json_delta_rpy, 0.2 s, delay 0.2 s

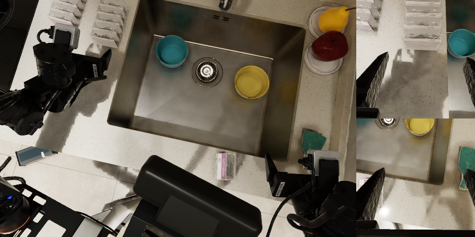R 348 -179 353, 65 28 -71, 40 -92 -1, 89. L 381 341 310, 79 21 -57, 27 -96 1, 83. Camera 241 33 903, 14 7 -99, 45 -89 0

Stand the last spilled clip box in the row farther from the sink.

{"left": {"position": {"x": -9.7, "y": -24.1, "z": 4.8}, "rotation": {"roll": -5.5, "pitch": 3.1, "yaw": 4.6}, "grip": 0.99}}
